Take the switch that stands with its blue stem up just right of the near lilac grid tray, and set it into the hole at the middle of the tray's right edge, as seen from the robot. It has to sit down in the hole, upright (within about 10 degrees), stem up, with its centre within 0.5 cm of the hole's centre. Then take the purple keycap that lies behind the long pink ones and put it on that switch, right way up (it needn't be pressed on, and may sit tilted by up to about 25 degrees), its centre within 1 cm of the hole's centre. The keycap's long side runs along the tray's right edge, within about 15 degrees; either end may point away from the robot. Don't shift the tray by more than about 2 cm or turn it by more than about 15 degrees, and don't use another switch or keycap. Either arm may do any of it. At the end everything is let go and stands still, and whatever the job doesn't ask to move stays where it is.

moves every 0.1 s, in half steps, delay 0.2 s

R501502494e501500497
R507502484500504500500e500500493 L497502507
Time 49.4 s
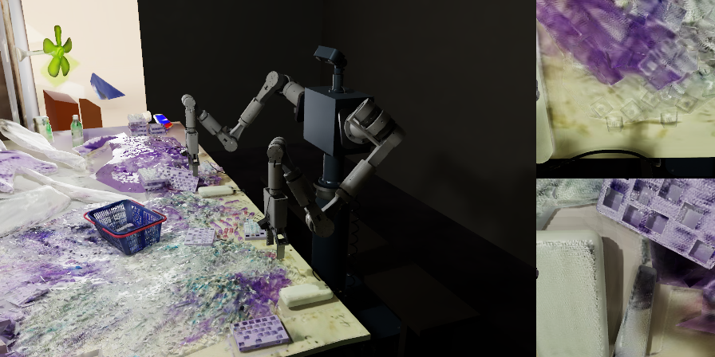C520 R415685774499600501465499594081e457656801 L507686584501600502465499594081e544663592

R514506465501506497500e503500482 L497502507
R521510447501506497500e505500471 L500500504
R528512432499508498500e509502466 L500500504
R537514420501508497500e510502460 L498502504
R547514409501510497500e512500452
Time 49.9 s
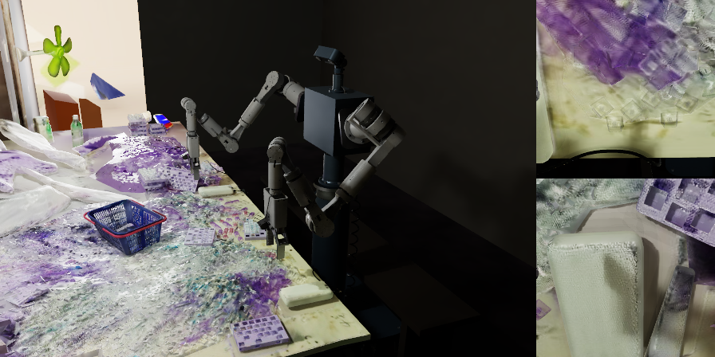C520 R420688763501600500471500596081e459657796 L507686584501600502465499594081e544663592

R556512401501510497500e516500447
R564512396501510497500e517498444
R570510394501512497500e520496445
R577508397502510499500e521494444
R584506400501510502500e523494443
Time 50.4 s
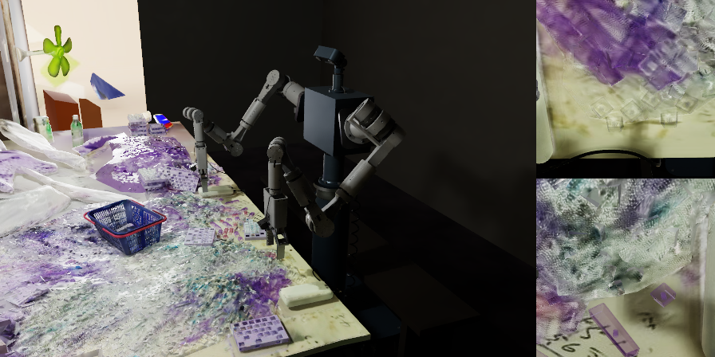C520 R436693735504600500482501598081e464657782 L506686584501600502465499594081e544663592

R588502407501510502500e524492445
R589500413501510502500e524490447
R588500421502510503500e523488450
R585498432500508504500e523488455
R580498443500508504500e522488460
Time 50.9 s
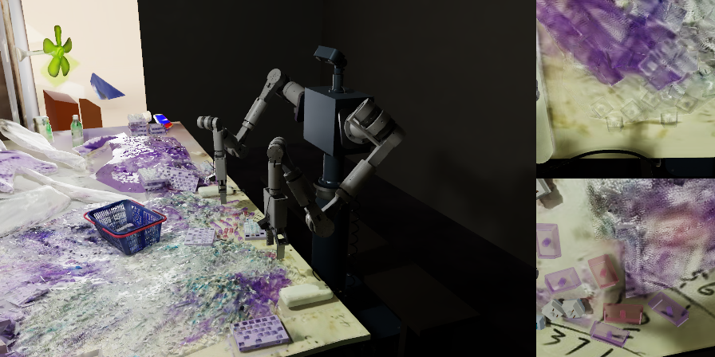C520 R460694710504600501493500600081e470655768 L506686584501600502465499594081e544663592

R570498454500508504500e520488464
R559496463500508504500e519490469
R548498472500506504500e513490475
R533498481e508492483
R516498492e505496492
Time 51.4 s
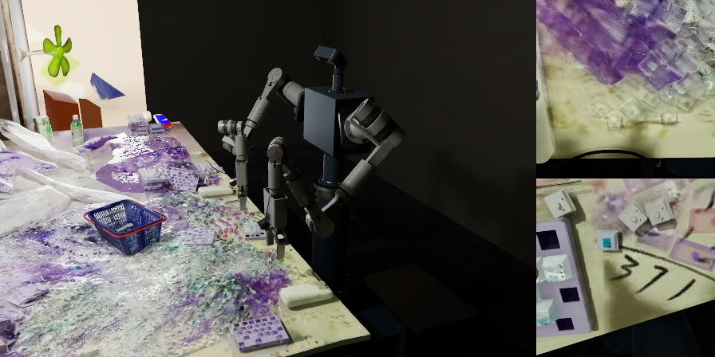C520 R479694697501600500500500600081e475652759 L506686584501600502465499594081e544663592

R504498500e501498497
R497498502
R495498503
R497498502
R497500502
R495500503
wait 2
R500506500501502502460
R499514498501502502460
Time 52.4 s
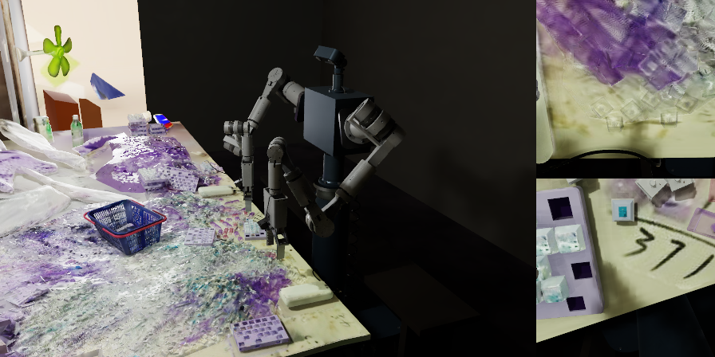C520 R482694696501600500500500600081e476651757 L506686584501600502465499594081e544663592

R501514497500502500460
R500512500500502500471e472490513
R500512500500500500490e466486514
R495510503
R498510501
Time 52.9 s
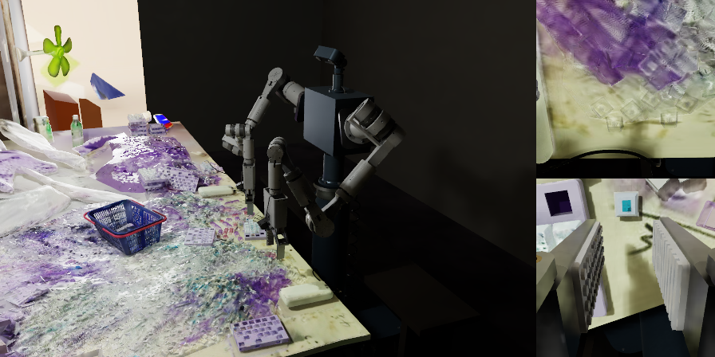C520 R482697695500600500501500600024e474651758 L506686584501600502465499594081e544663592

R500510500
R500508500e476488508
R500508500e470482509
R494506502
R497506502
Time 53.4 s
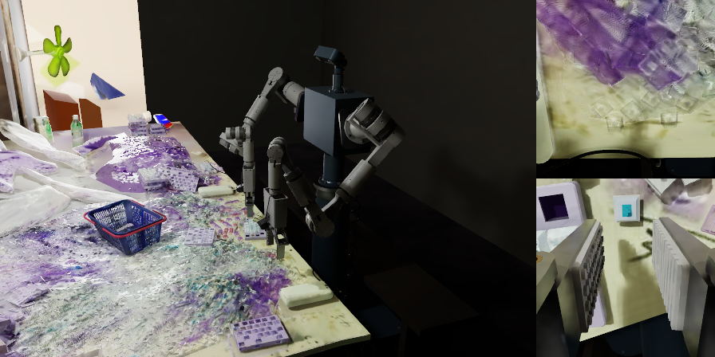C520 R482700695500600500501500600024e471649760 L506686584501600502465499594081e544663592

R498506501
R500504500e482488505
R500504500e477484505
R494504502
R497504499
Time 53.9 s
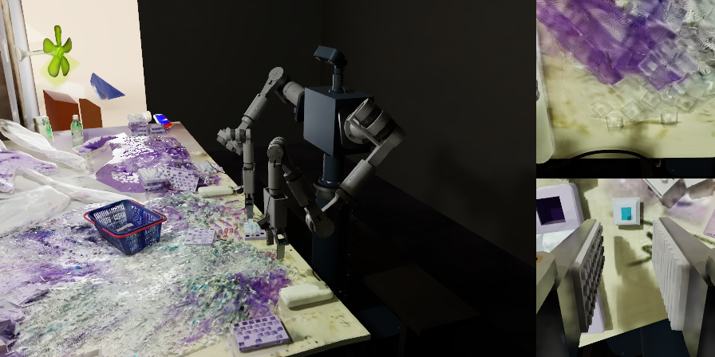C520 R482701695500600500501500600024e468647761 L506686584501600502465499594081e544663592

R500504500
R500504500e484490505
R500506500e482486505
R494504502
R497504502
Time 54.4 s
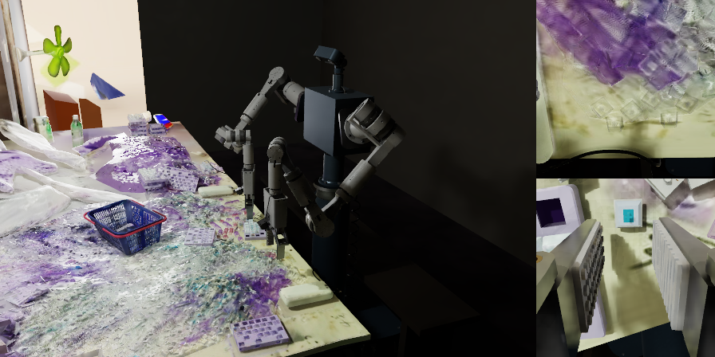C520 R482702695500600500501500600024e466646761 L506686584501600502465499594081e544663592

R500504500
hold
Re488490503
Re488490503
R497502502
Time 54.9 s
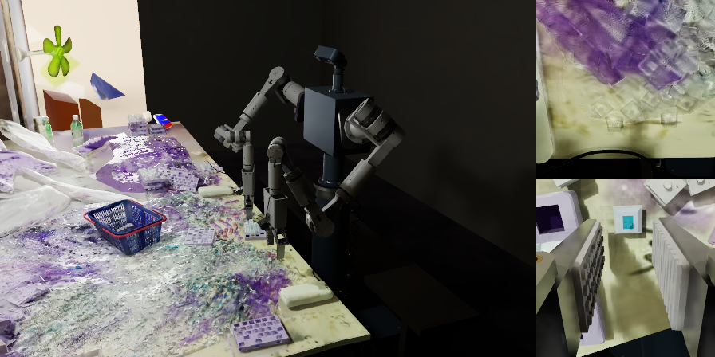C520 R483703695500600500501500600024e465645762 L506686584501600502465499594081e544663592

hold
hold
hold
hold
hold
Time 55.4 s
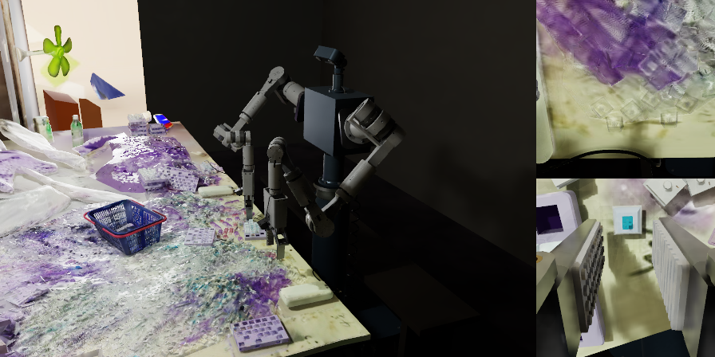C520 R482703695500600500501500600024e464644762 L506686584501600502465499594081e544663592

hold
R499502498
R497504499
R498506501500502500500
R498506501
R500504500e488488503
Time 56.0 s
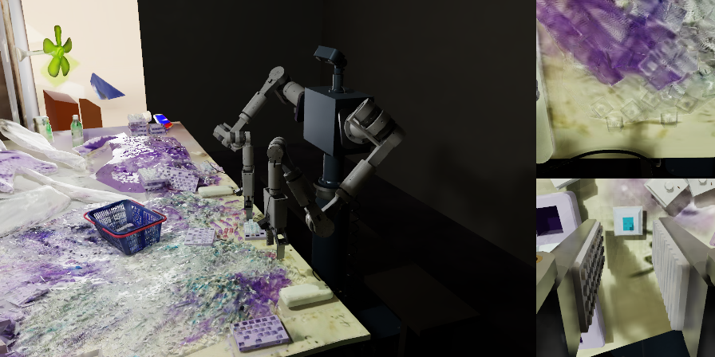C520 R482703695500600500502500600024e463644762 L506686584501600502465499594081e544663592

R499504498e485486502
R496504500
R498506501
R500506500
R500504500
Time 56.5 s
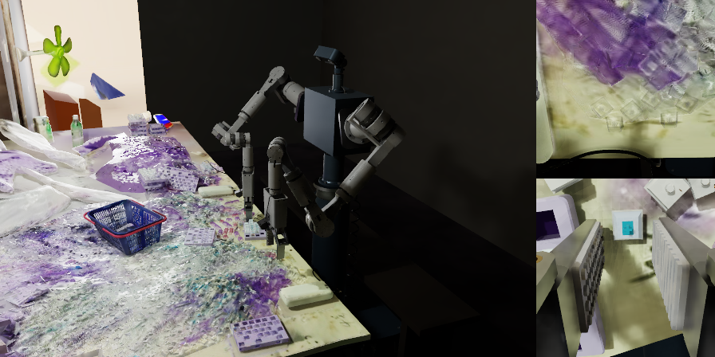C520 R482705695500600500502500600024e462642763 L506686584501600502465499594081e544663592

R500504500e489490502
R500506500e488488503
R497506499
R499504498
hold
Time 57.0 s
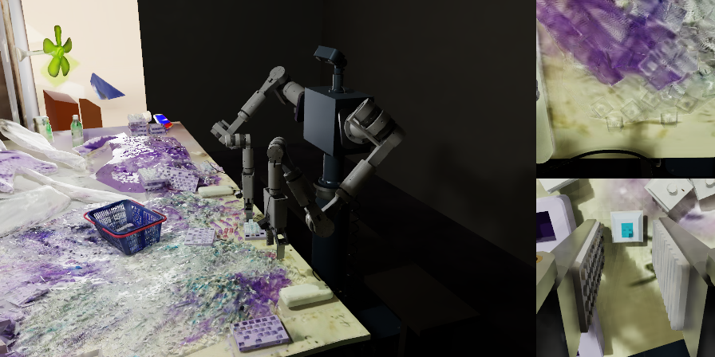C520 R482706695500600500502500600024e461642763 L506686584501600502465499594081e544663592

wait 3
R500500500500500500495
R500500500500500500495
R500500500500500500495
R500500500500500500495
R500500500500500500495
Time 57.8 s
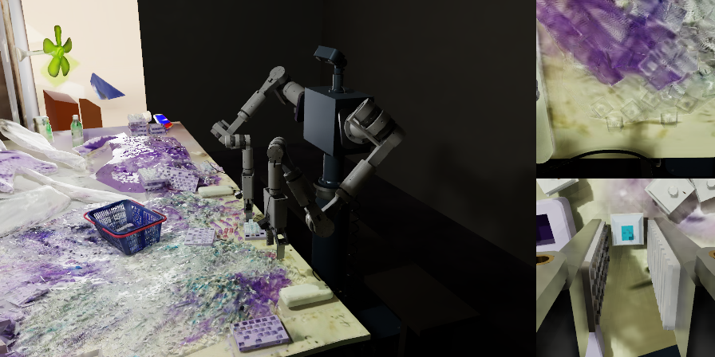C520 R482707695500600500502500600019e461642763 L506686584501600502465499594081e544663592

R500500500500500500495
R500500500500500500495
R500500500500500500495
R500500500500500500495
R500500500500500500509
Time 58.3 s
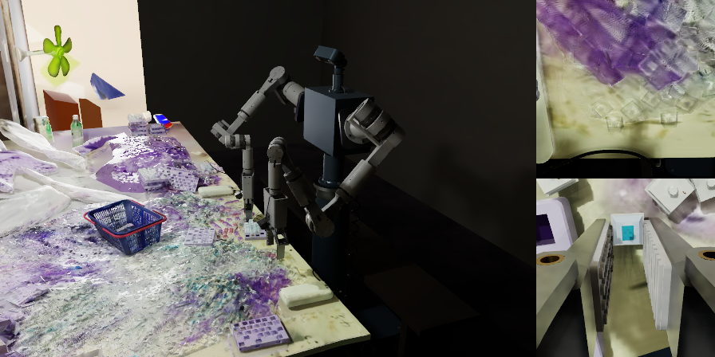C520 R482707695500600500502500600015e461642763 L506686584501600502465499594081e544663592

hold
hold
hold
R500490500
R500478500
R500474500
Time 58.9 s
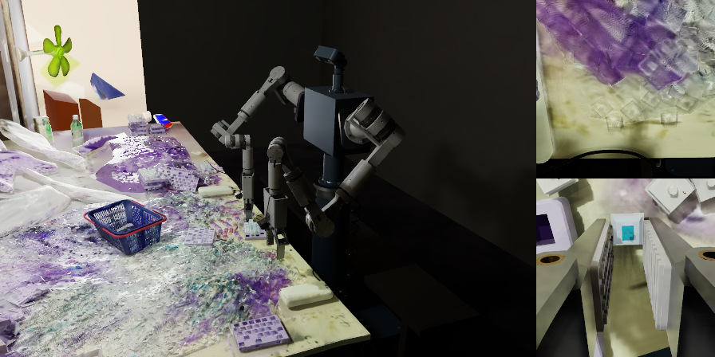C520 R482706695500600501502499600015e460641763 L506686584501600502465499594081e544663592

R500474500
R499476498
R499476498
R503480498500486500500e482474495
R504484495500472500500e482470495
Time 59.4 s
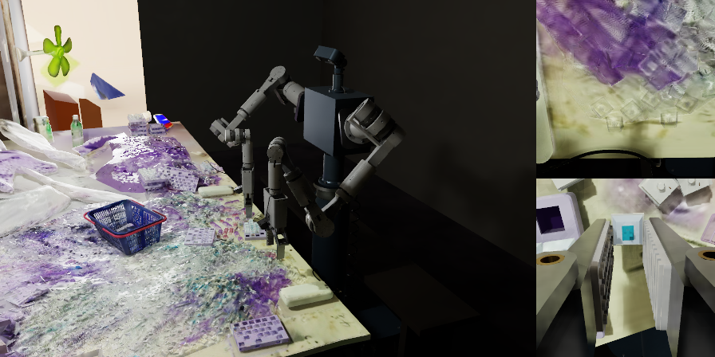C520 R482700696500600501502499600015e459638761 L506686584501600502465499594081e544663592

R501488497498470501500
R505494497498470501500
R505500497500468500500
R506498494500468500500
R505498497501470502500
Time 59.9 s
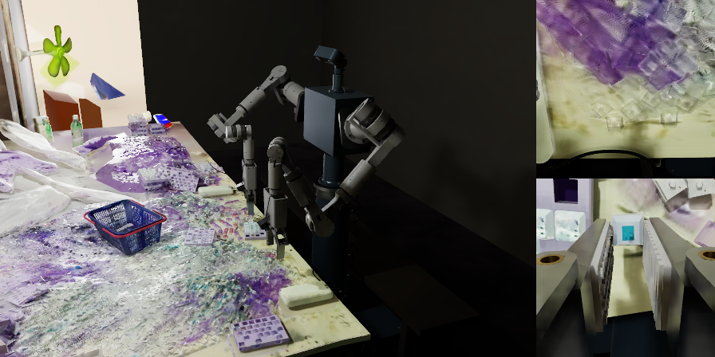C520 R484697694500600499473501596015e456633760 L506686584501600502465499594081e544663592

R505500497500470500500
R505500497500468500500
R505500497500468500500e491478494
R504500495500470500500e491476494
R501498497501470502500
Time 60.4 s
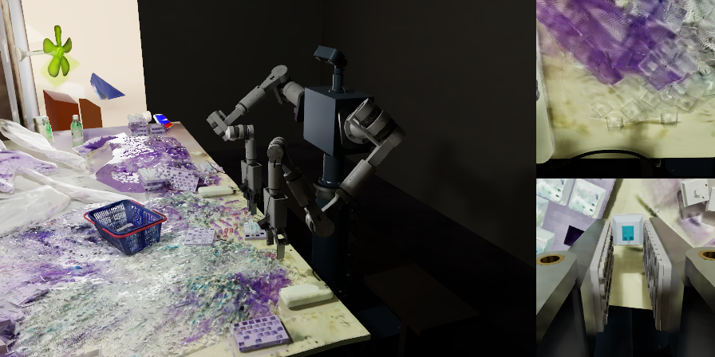C520 R486697693501600499445501583015e455630758 L506686584501600502465499594081e544663592

R505498497501468502500
R506500494500468500500
R506500494500470500500
R505500497500470500500
R505500497500468500500
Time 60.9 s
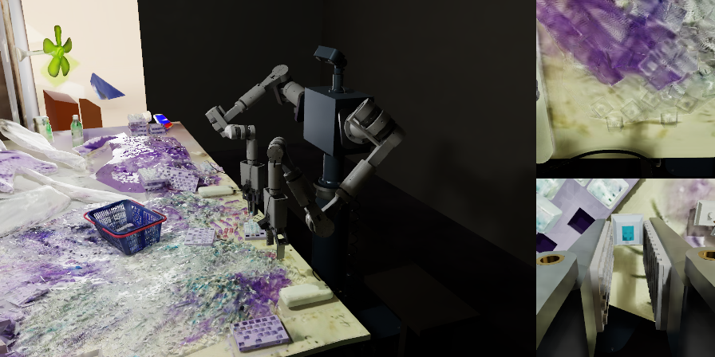C520 R486697692500600500423500563015e454626757 L506686584501600502465499594081e544663592

R504500495500468500500
R504500495500468500500
R504498495500470500500
R506498494500470500500
R506500494500468500500
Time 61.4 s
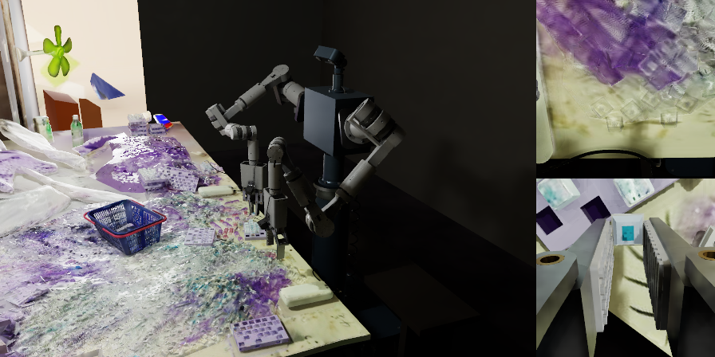C520 R488697691500600499407500536015e454623755 L506686584501600502465499594081e544663592

R504500495500470500500
R504500495500472500500
R502500496500482500500
R503500498500486500500e497484495
R503500498500480500500e497482495
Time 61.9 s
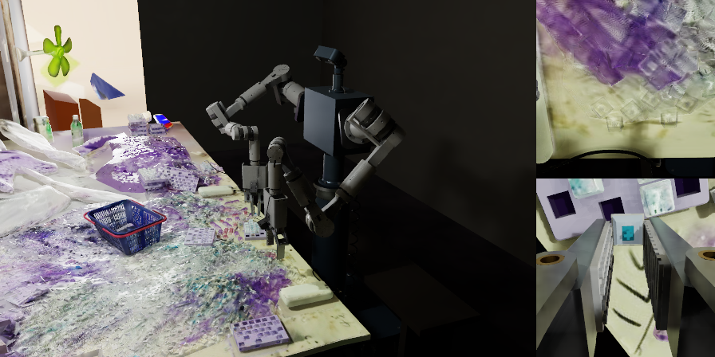C520 R489697690500600499401500511015e454621754 L506686584501600502465499594081e544663592

R501500497499480503500
R501500497498490501500
R500502500500496500500
R500504500500496500500
R502504499500496500500
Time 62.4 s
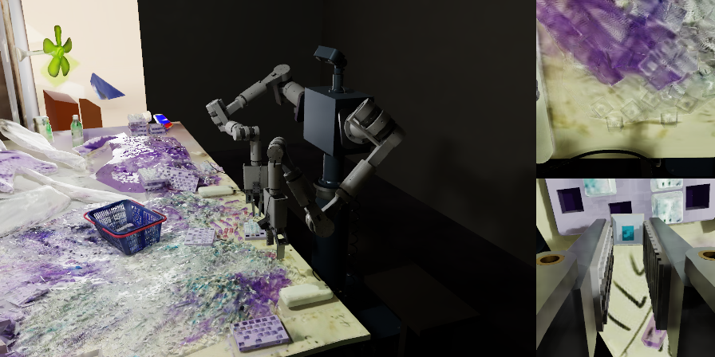C520 R490697689500600499400500498015e454619753 L506686584501600502465499594081e544663592

R499504498500496500500
R499504498500496500500
R500506500500496500500
R502506499500496500500
R502504499500496500500e500490496
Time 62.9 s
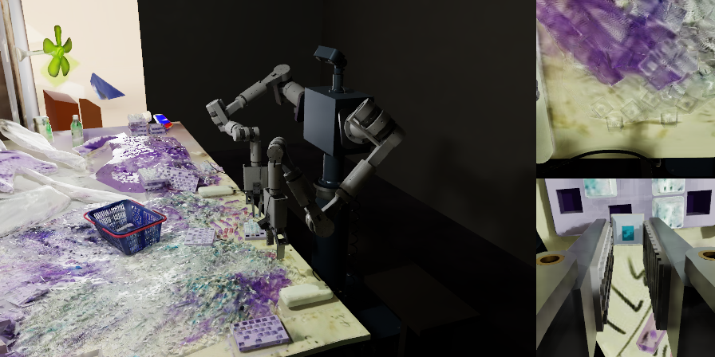C520 R490698689500600498400500494015e454619753 L506686584501600502465499594081e544663592

Re498488497
hold
hold
hold
hold
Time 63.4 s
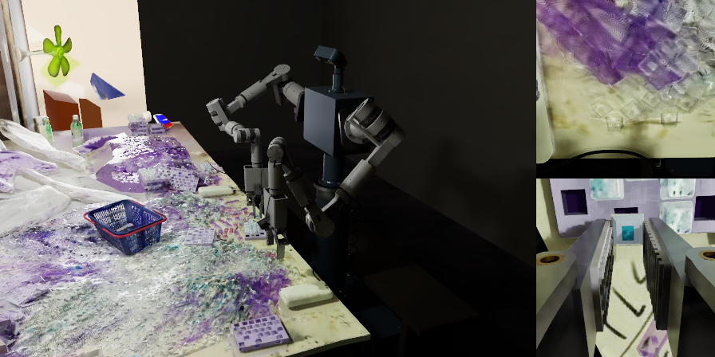C520 R491699689500600498400500492015e454618752 L506686584501600502465499594081e544663592

R501504502
R501506502500498500500
R500504500
R500504500
R501506502
R500504500
R500502500
R500504500
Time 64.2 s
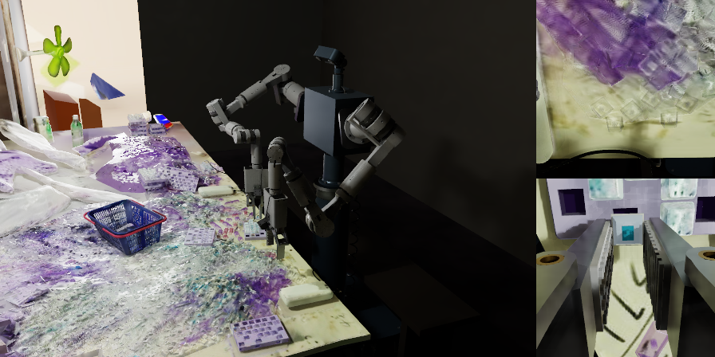C520 R490700689500600498400500492015e454618753 L506686584501600502465499594081e544663592

R500506500
R500504500e500492496
R500502500e500490496
R500504500
R500506500
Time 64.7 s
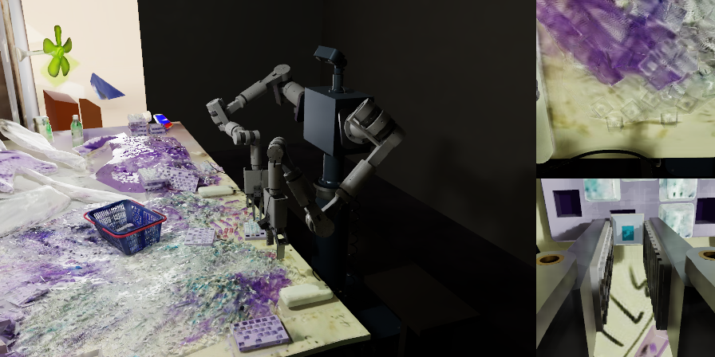C520 R490701688500600498400500491015e454618753 L506686584501600502465499594081e544663592

R501506502
R501504502
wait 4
R500492500
R500482500
R501488502
R503498501
hold
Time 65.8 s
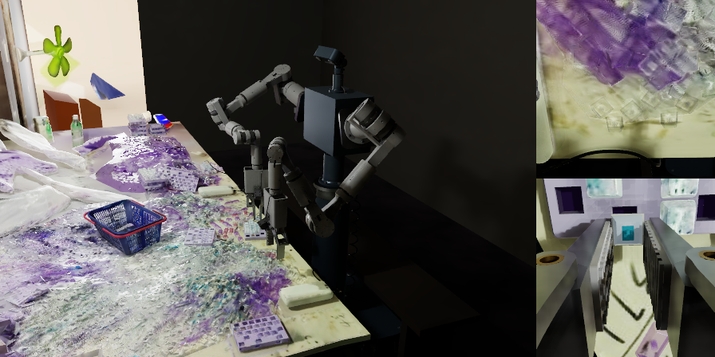C520 R491700689500600499400500492015e454617752 L506686584501600502465499594081e544663592

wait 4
R502502499500498500500
R503504501
hold
R500504500
R502506499
R502506499
hold
R500502500
R500504500
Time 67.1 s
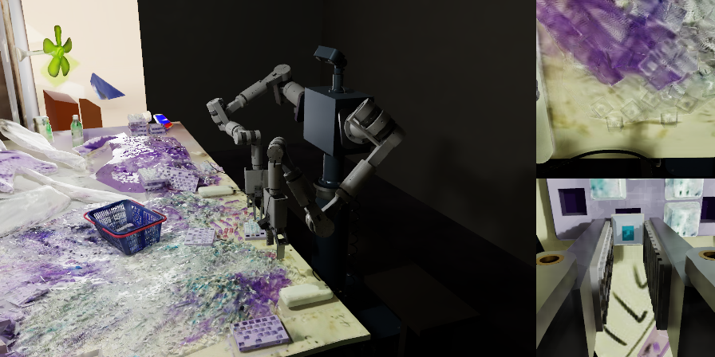C520 R491701689500600499400500491015e454618752 L506686584501600502465499594081e544663592

R500506500
Re500490496
Re500490496
hold
hold
hold
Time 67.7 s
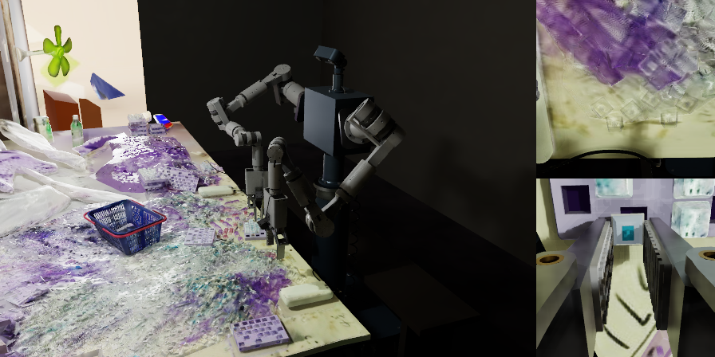C520 R492702689500600499400500490015e454617752 L506686584501600502465499594081e544663592

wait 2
R497502499
R496502498
hold
R499502498
R497504499
R497504499
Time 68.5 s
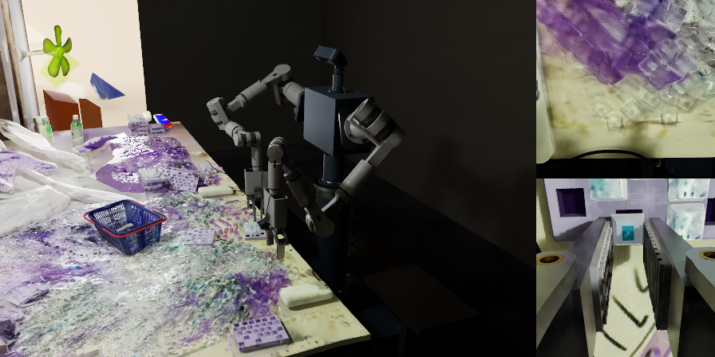C520 R491702689500600499400500491015e454617752 L506686584501600502465499594081e544663592

R500504500
R500504500
R500504500
R500506500
R500506500
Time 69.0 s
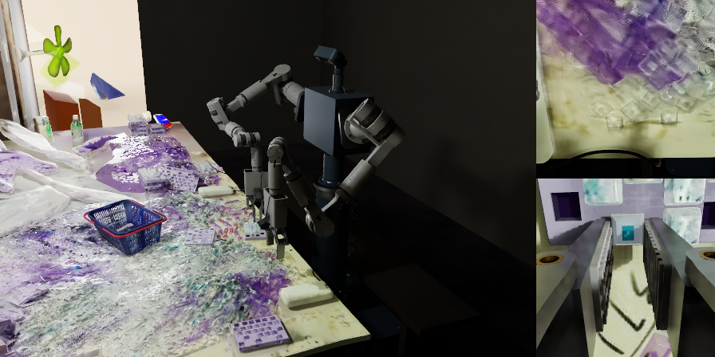C520 R491703688500600498400500491015e454617752 L506686584501600502465499594081e544663592

R500504500e500492496
Re500490496
hold
hold
hold
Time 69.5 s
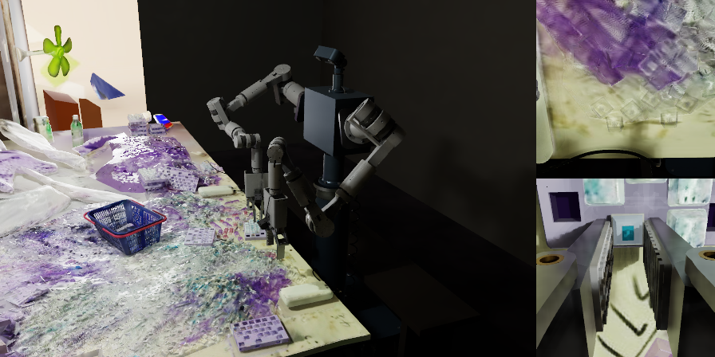C520 R491704689500600498400500490015e454617752 L506686584501600502465499594081e544663592

R500500500500498500514
R500500500500498500505
hold
hold
hold
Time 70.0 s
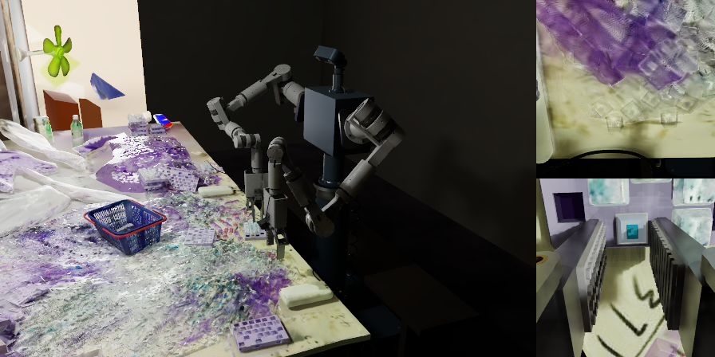C520 R491704689500600498401500490022e454617752 L506686584501600502465499594081e544663592

hold
R500490500
R500482500
R499478498
R499478498
R500478500
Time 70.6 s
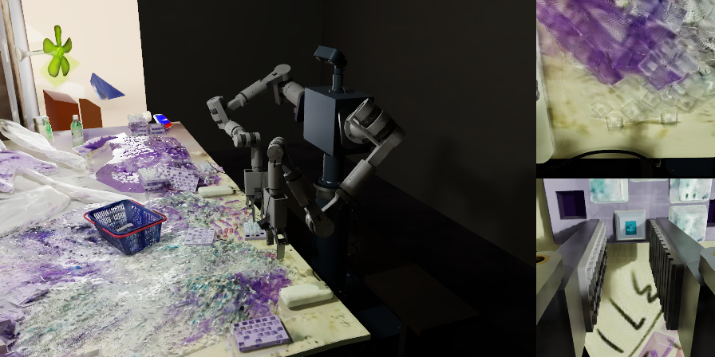C520 R491701689500600499401500490021e453615752 L506686584501600502465499594081e544663592

R500478500
R499476498
R499476498
R499488498
hold
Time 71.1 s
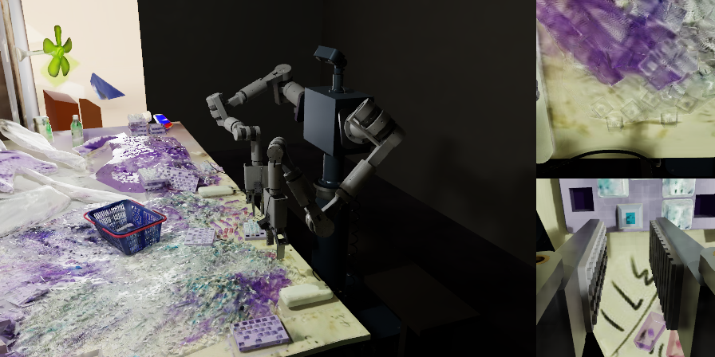C520 R491695689500600499401500490021e452612751 L506686584501600502465499594081e544663592

hold
hold
R489502490496504498500e494504509
R457510466482510495500e476512537
R416516442465514494500e457522570
R378514437458518498500e448528594
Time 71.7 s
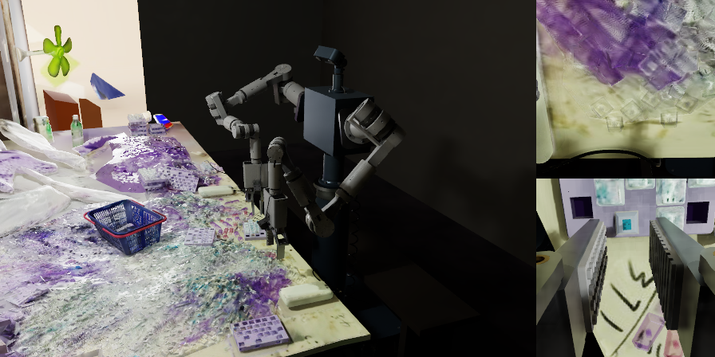C520 R488695684502600492400502492021e450613756 L506686584501600502465499594081e544663592

R359506452459518502500e454526600
R369500472465516505500e463520592
R412500492479510504500e479512560
R465502501494504502500e492504524
R494500502
